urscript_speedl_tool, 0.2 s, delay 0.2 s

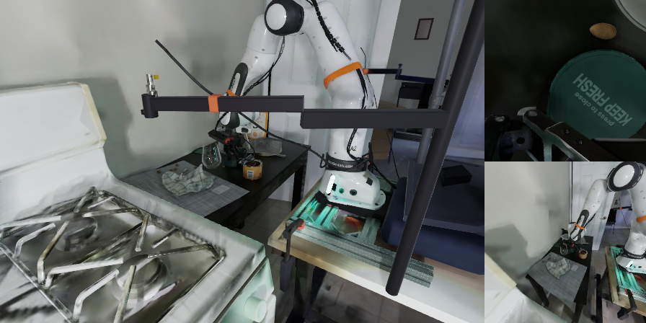R -39 539 1170, 0 100 0, -55 0 83, 87. Camera 539, 0 41 91, 100 0 0

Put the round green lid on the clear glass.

speedl(in_tool([0.002, -0.006, -0.076, 0.00, 0.00, -0.01]), a=5)
rq_move(31)
